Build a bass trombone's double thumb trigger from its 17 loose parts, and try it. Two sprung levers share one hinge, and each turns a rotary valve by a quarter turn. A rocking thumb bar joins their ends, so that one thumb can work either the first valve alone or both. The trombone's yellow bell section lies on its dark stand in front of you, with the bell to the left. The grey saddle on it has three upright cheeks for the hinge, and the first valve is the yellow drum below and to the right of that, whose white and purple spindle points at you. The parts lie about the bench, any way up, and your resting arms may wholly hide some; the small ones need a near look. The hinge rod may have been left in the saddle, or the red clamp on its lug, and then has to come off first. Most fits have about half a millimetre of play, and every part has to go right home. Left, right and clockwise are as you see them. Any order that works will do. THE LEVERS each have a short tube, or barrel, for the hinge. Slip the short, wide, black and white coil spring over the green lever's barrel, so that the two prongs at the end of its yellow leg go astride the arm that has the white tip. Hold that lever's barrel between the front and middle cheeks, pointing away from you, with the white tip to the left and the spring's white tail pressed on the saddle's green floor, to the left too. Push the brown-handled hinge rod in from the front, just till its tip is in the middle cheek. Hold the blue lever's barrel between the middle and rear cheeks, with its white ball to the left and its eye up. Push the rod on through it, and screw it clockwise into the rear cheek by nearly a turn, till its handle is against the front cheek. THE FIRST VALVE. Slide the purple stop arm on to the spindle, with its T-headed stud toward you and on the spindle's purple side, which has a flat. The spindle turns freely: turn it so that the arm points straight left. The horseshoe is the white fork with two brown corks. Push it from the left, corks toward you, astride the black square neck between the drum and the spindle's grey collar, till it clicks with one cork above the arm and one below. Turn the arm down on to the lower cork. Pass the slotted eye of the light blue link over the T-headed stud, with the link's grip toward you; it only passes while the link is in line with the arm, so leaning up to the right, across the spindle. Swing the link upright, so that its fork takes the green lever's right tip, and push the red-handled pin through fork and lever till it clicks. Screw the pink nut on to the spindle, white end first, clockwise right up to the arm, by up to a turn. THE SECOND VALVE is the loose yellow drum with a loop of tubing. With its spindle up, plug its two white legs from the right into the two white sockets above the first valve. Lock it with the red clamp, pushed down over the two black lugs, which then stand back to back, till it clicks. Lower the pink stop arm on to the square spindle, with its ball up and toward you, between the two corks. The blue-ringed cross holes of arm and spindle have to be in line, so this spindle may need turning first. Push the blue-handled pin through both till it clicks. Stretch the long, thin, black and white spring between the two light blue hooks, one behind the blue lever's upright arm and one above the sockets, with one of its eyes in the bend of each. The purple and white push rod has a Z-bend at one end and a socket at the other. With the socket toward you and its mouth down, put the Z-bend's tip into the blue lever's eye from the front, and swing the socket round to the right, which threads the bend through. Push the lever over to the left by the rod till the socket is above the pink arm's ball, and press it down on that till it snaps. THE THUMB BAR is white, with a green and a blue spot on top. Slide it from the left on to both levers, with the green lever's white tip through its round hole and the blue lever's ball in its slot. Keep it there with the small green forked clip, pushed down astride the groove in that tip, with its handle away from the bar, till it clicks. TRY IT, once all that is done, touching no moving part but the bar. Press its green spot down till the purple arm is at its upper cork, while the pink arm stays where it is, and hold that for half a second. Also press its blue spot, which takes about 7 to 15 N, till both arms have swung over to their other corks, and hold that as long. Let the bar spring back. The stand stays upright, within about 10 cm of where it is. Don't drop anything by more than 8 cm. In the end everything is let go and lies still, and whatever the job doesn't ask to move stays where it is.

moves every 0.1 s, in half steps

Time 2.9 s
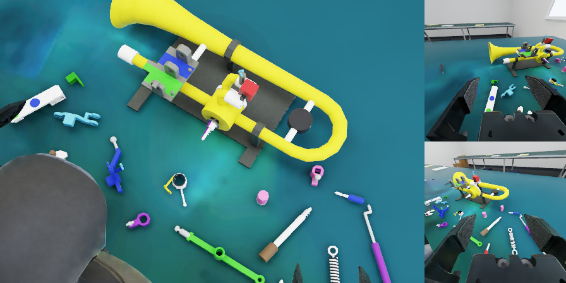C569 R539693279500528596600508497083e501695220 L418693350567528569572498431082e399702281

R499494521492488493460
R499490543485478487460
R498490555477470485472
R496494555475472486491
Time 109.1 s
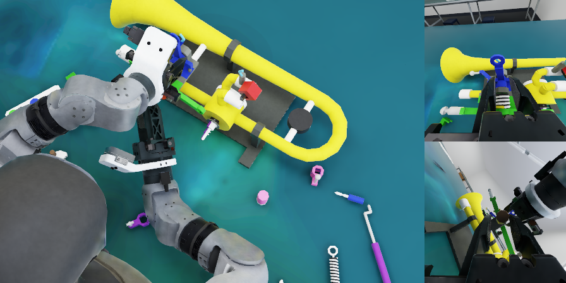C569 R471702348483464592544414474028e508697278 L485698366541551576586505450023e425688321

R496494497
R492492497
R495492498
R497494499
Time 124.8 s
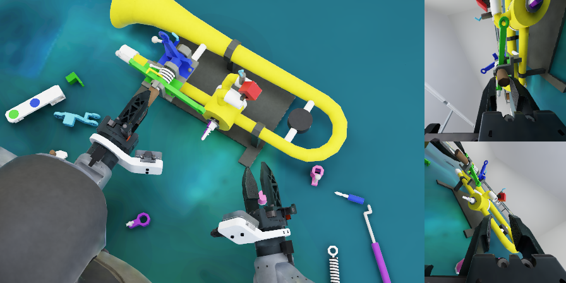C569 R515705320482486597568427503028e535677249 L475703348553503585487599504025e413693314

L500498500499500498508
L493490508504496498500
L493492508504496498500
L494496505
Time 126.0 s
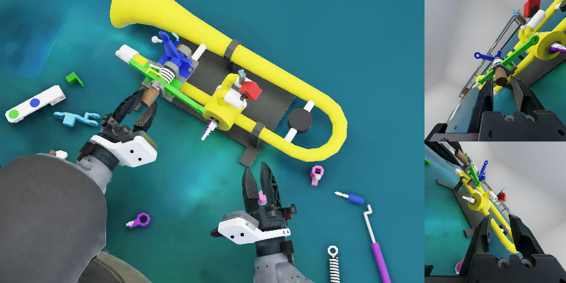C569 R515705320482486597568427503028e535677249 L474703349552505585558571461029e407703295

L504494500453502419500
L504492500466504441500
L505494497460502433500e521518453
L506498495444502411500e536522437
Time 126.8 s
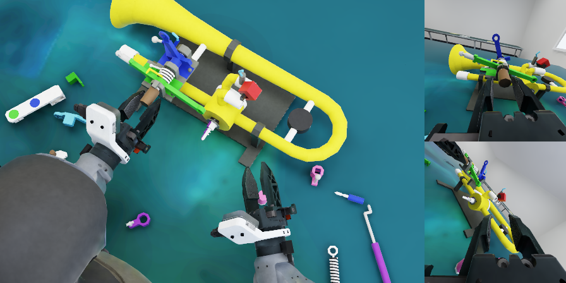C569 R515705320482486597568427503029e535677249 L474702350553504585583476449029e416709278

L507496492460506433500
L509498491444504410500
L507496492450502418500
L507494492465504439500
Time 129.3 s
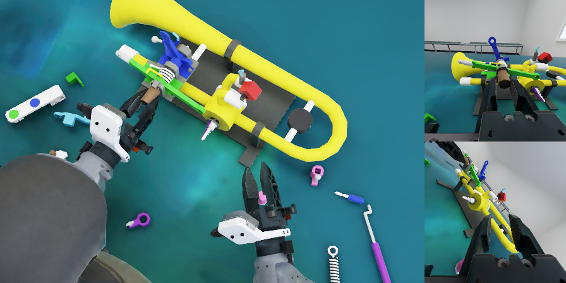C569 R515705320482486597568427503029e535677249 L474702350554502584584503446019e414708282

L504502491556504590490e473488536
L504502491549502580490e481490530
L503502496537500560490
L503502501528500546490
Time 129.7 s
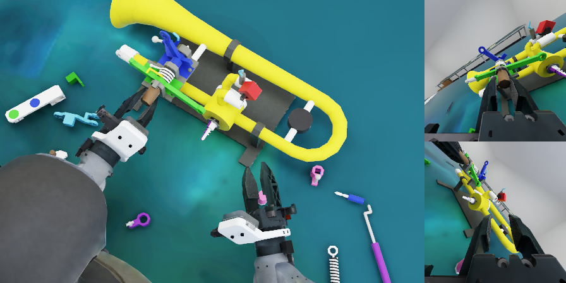C569 R515705320482486597568427503029e535677249 L475702350553503585570554454019e410706289

L504502503538500562490
L506502504553502588490
L505502502555502591490
L504502500547502581490
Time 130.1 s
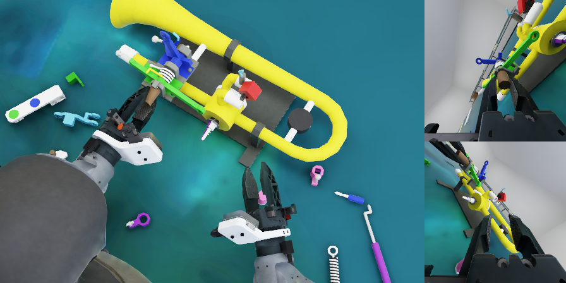C569 R515705320482486597568427503029e535677249 L475702350553503585535590476019e409703298

L499502498537500560490
L499500498530500546490
L500500500500500500490
L500500500500500500490
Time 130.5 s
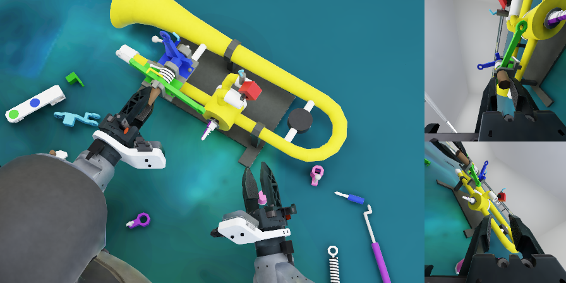C569 R515705320482486597568427503029e535677249 L475702350552503585516598487019e409700303

L499500503
L501500502503500505490
hold
hold
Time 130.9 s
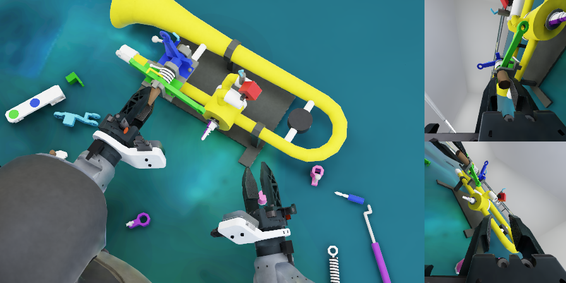C569 R515705320482486597568427503029e535677249 L475702350552503586516598487019e409701302

L501500502501502502514
L501500502501502502512
L501500502501500502509
L496496504
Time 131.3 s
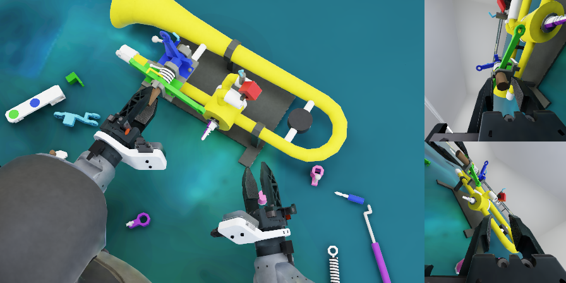C569 R515705320482486597568427503029e535677249 L476703350553504585515598486029e409701302

L496496504
L499494503
L501496502
L501496502
L501496502
L501496502
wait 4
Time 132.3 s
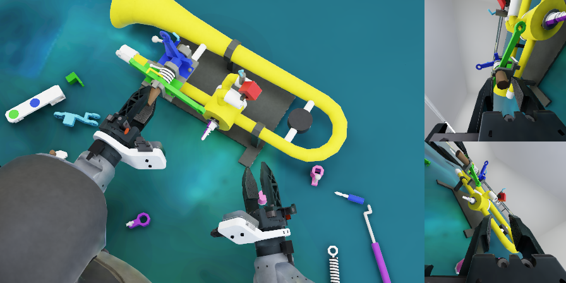C569 R515705320482486597568427503029e535677249 L476703350552504585515598487029e408700302

R487508497489488496523 L494496487502508499500
R472516494479476493523 L484496472504516498500
R464520491471468492512 L478496460503522496500
R464520491470470493500 L476500456500524496500
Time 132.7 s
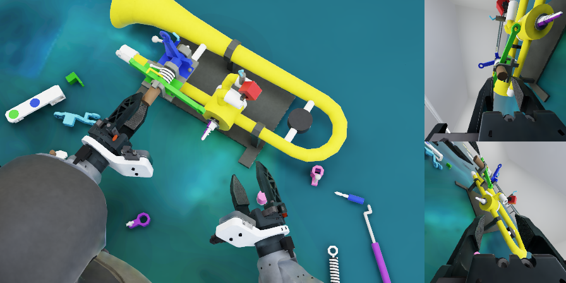C569 R511708319467500595563425521051e536674249 L472703346559502581514598488029e402697300

R466520490471472492500 L460496482499516494500
R469518491474474493500 L443496506499510494500
R476516492479480495500 L443496520497504495500
R479514493479480495500 L438496524
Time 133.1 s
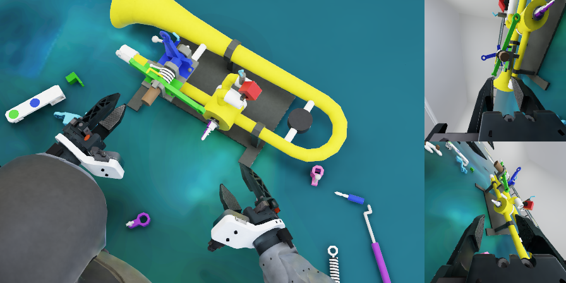C569 R505711317453515587554427542051e536670250 L462702346563500577514598488029e391688298

R477514494477480494500 L432498530
R479512495479482495500 L434500529
R479514493479482495500 L435496530
R479514493477480494500 L429498533
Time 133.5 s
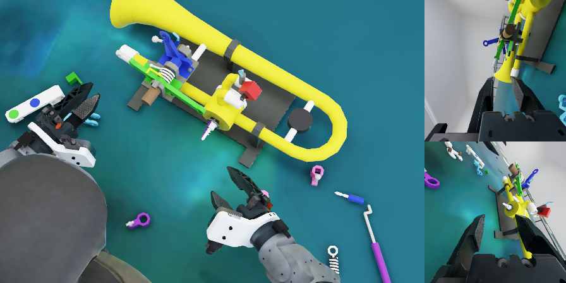C569 R501714316444526579545430555051e537669251 L452702350564500577515598488029e386680297

R481512494479480495500 L433498531
R479516493477478494500 L457498522
R473518491473474491500 L479498511
R470520493470472490500 L489502505
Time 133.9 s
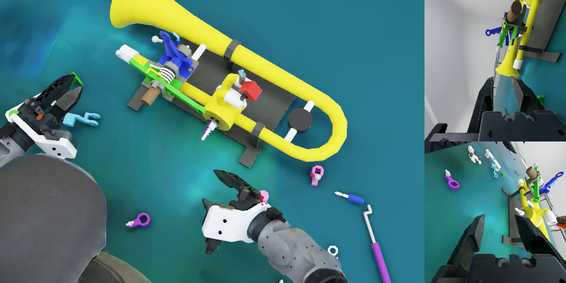C569 R496717314434542562529438573051e537667254 L445701354564499577516598488029e384674297

R469520491469472491500 L491504504e498502492
R466520490467472492500 L491504504
R468520489469472491500e496512529 L492504502
R470520490468472489500e494514532 L495502503
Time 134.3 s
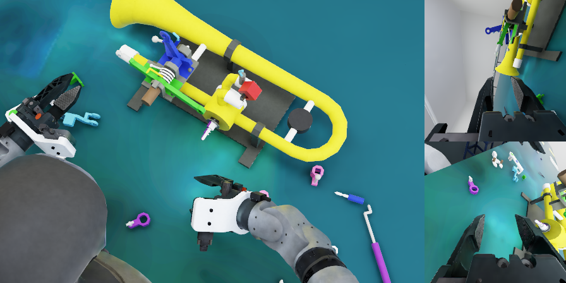C569 R489721311427556538510454588051e537668260 L444702354563500577516598487029e384675296

R473516496470472490500 L496502502
R474514497470472488500
R473514496470472490500
R474516493470472488500
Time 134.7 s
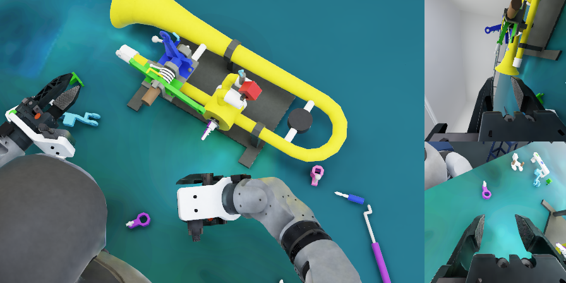C569 R484724309426566512489470595051e534671268 L444702354563500578516598487029e384674296

R474518493470472488500
R486510498480484492500
R488508499481486494500
R487506500481486494500
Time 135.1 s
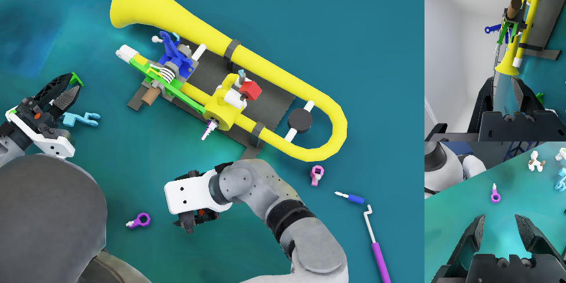C569 R480727307429570492474485595051e531672275 L444702354563500578516598487029e384674296

R481504503482484496500
R493500504489492496500
R494500505492492497500
R491500504492492497500
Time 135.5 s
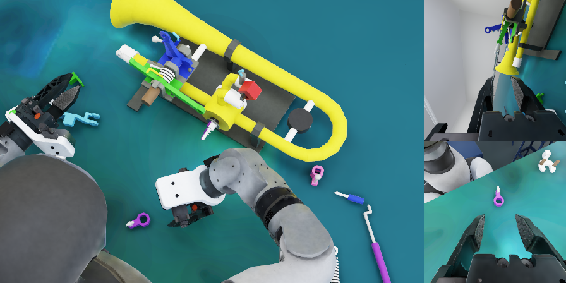C569 R478728306432571481466493594051e528674280 L444702354563500578516598487029e384674296

R487500506492490497500
R489498505492492497500
R489498505492492497500
R492498506492492497500
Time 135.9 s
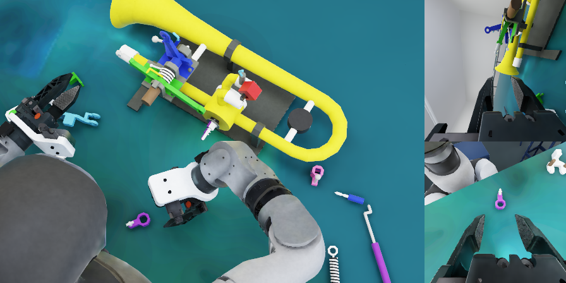C569 R475730306435570472460500592051e525675283 L444702354563500578516598487029e384674296

R495496507496496497500
R498494510
R499492507
R499492507
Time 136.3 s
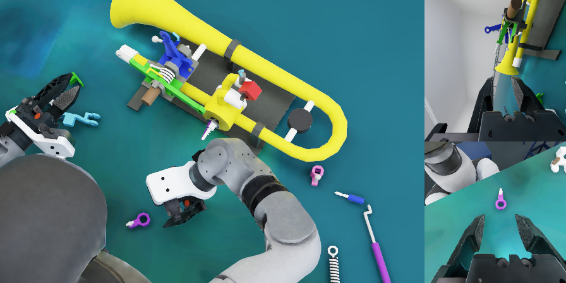C569 R475730306436571470459502591051e524676284 L444702354563500578516598487029e384674296

R497492508
R498492510
R497494508
R498496505
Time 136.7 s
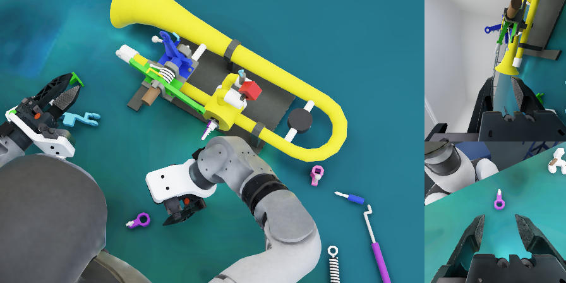C569 R475729307436571471459501591051e524675284 L444702354563500578516598487029e384674296

R499496503
hold
hold
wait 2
R487512496501500502486
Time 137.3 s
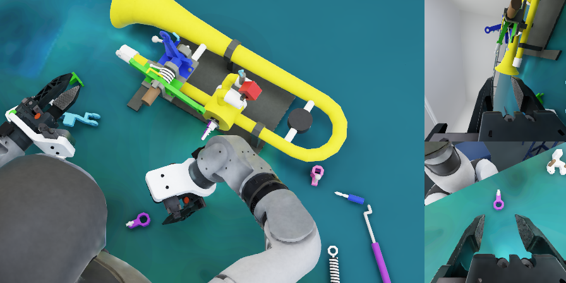C569 R475729307436571471459501591048e523675285 L444702354563500578516598487029e384674296

R473524491502500504486
R469532487502498504492
R475536486501498502500
R480532487
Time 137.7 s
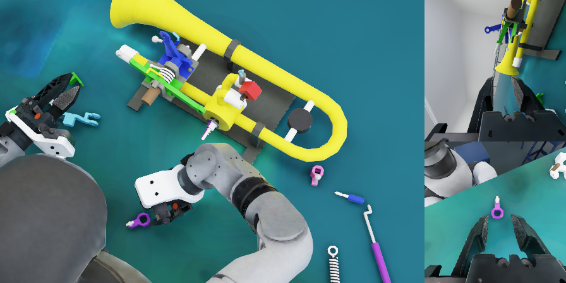C569 R469733305433568471459499591038e521678285 L444702354563500578516598487029e384674296

R483528488
R492520493
R499514494
R502510495501500497469
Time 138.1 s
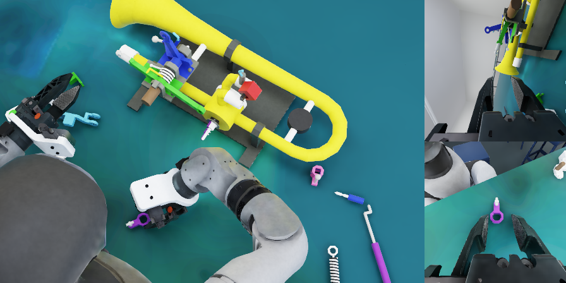C569 R467735305433569471459499591031e520680285 L444702354563500578516598487029e384674296

R501508493499498498469
R501508493499498498484
R501508493499498498486
R502506495499498498486
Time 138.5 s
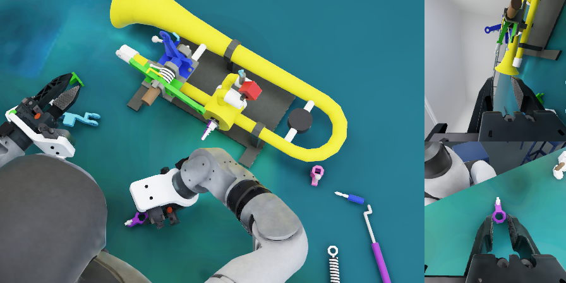C569 R467735305433569472459498591022e520680285 L444702354563500578516598487029e384674296

R502506495499498498486
R502484495
R503460496
R500440496
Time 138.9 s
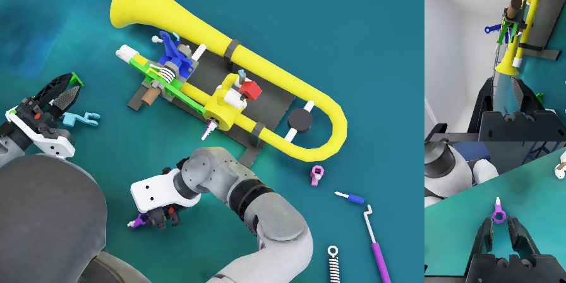C569 R469732304435570471459499591022e522678285 L444702354563500578516598487029e384674296

R491428500
R489450501
R491472500
R493486504
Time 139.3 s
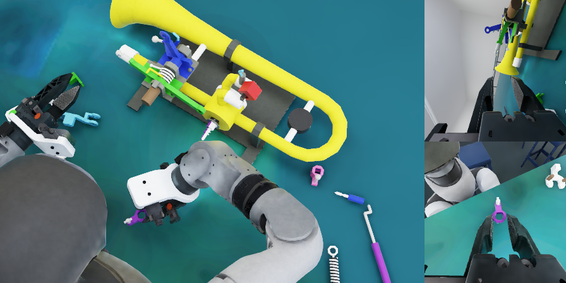C569 R468726304435570471458500591022e524674285 L444702354563500578516598487029e384674296

R494488505
R496488506
R496488506
R496492504
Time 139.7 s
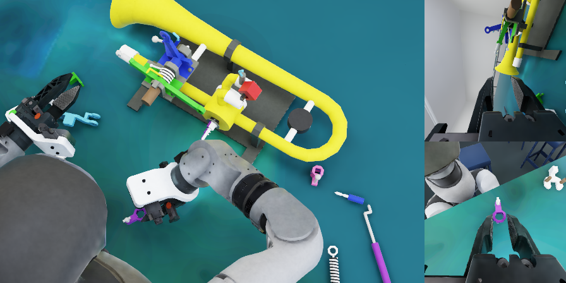C569 R468725304434569471459499591022e524673285 L444702354563500578516598487029e384674296

R497494504
R499496503
hold
hold
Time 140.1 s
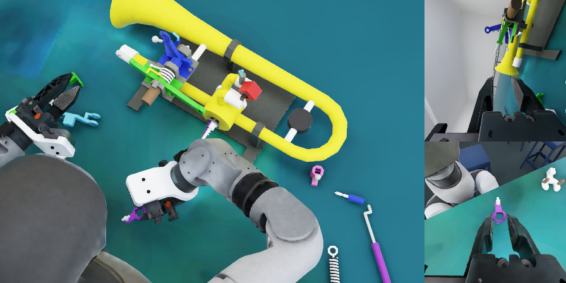C569 R468725304434569471459499591022e525673285 L444702354563500578516598487029e384674296

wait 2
R509500509515506495490
R515498517530510492490
R519498520541510488490
R517500521543508487490
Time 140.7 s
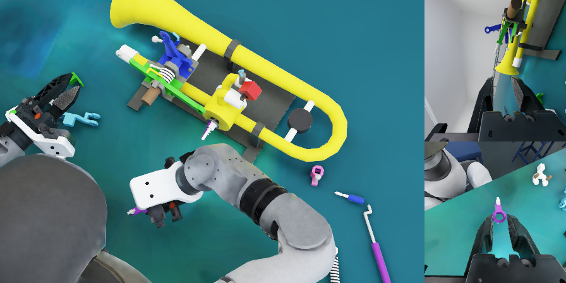C569 R470724307435575487465485592022e528670281 L444702354563500578516598487029e384674296

R519500520543508487490
R520500521543508487490
R520500521543508487490
R518500522543508487490
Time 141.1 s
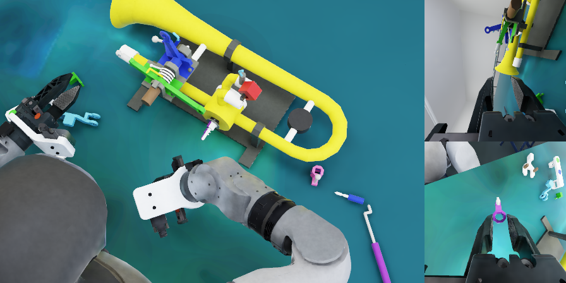C569 R474723312440579511469464588022e532667277 L444702354563500578516598487029e384674296

R520500521543508487490e514506470
R520500521543510487490e513510469
R521494528546510488490
R520490530547510487490
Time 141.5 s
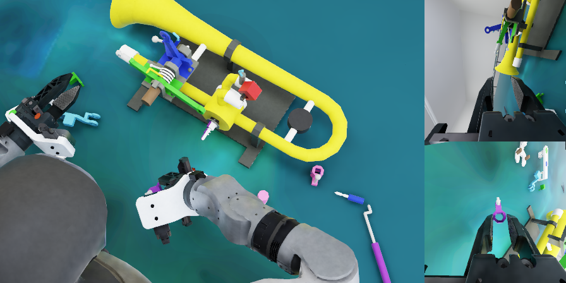C569 R478722316447577535472445578022e534667272 L444702354563500578516598487029e384674296

R521494525547510487490
R520496521545510487490
R521494523545508487490
R521492523546508488490
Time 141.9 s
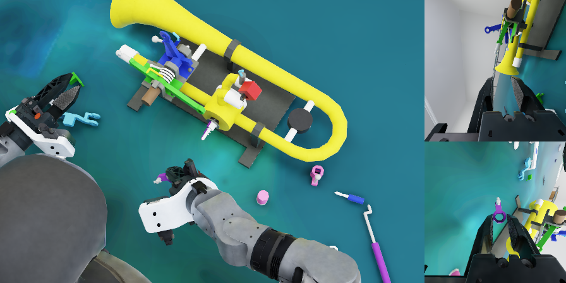C569 R481721320455569558472428564022e534669269 L444702354563500578516598487029e384674296

R522492522546510488490
R521492521546510488490
R520490521547510487490
R518488522547508487490e491542482
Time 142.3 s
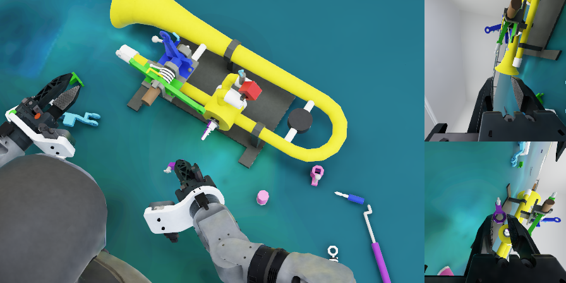C569 R485721324464554576471416546022e534674267 L444702354563500578516598487029e384674296

R521488525546508486490e489542483
R523484529545508487490
R514482524534506492490
R511490517520502495490
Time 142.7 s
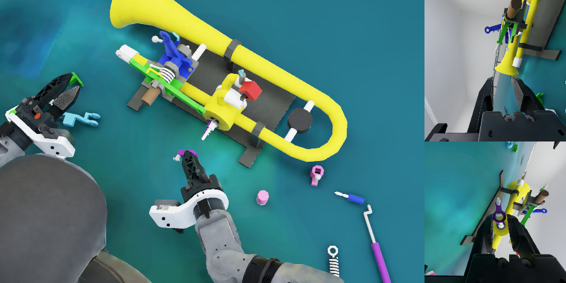C569 R489720328471539588468410530022e532679265 L444702354563500578516598487029e384674296

R506494513510500497490
R504496512506498499490
R501496511
R502498508504498500490
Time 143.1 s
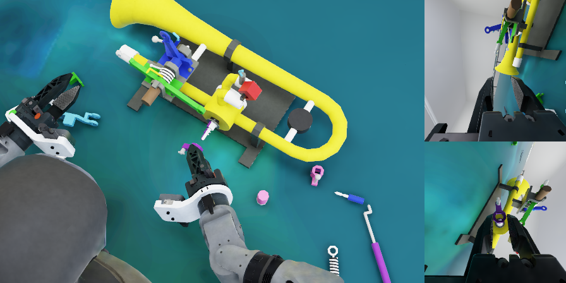C569 R491719331472537589467410527022e532679265 L444702354563500578516598487029e384674296

R502498508
R502498508
R499498507
R497498504
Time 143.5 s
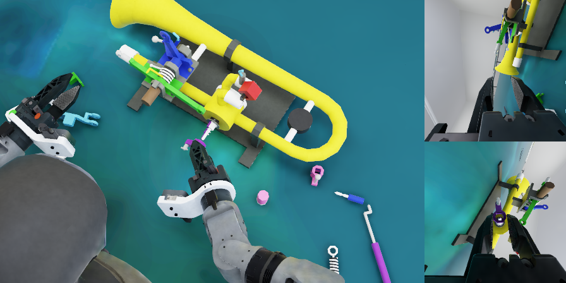C569 R492719333472536589467409526022e532679266 L444702354563500578516598487029e384674296

R496500500
R495498498
R494498496
R494498496
R494498496
R494498496
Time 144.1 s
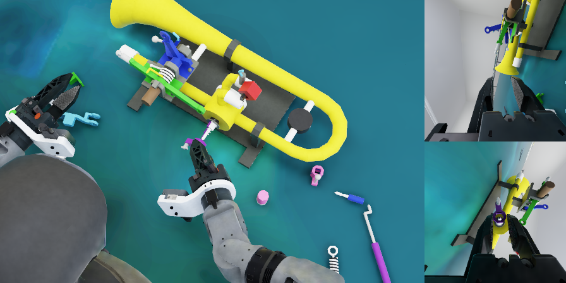C569 R492719333472536589467409526022e532679266 L444702354563500578516598487029e384674296

R495500498
R496500497
hold
hold
